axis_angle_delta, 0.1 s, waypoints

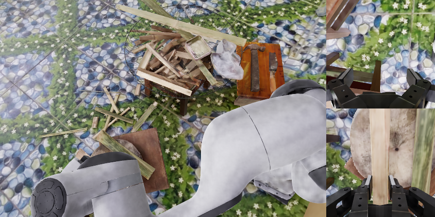R 459 155 334, 0 -10 -99, 0 -99 10, 25. L 322 274 317, -2 2 -100, -100 2 2, 85. Camera 321 63 987, 24 -30 -92, -80 -60 -2

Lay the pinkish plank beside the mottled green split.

right position: 0.0 0.6 -0.7; rotation: -0.48 0.30 -0.82 0.6; gripper: 0.0
